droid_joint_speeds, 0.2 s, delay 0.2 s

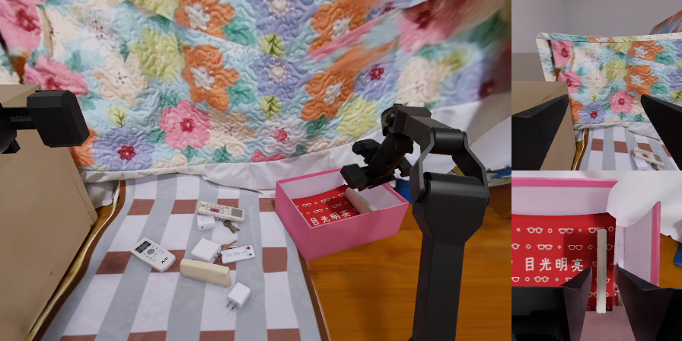R joints -14 126 114 -61 -10 -31, 488 -345 108, 32 10 -94, 31 -95 0, 28. L joints 5 37 62 -23 0 0, 246 271 445, 100 9 4, 9 -100 -1, 86. Camera -121 -22 569, 84 -2 -55, -3 -100 0

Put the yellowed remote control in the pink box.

[0.68, -0.31, -0.08, -0.43, 0.07, -0.02, 0.66, 0.00, 0.00, 0.00, 0.00, 0.00, 0.00, 0.00]
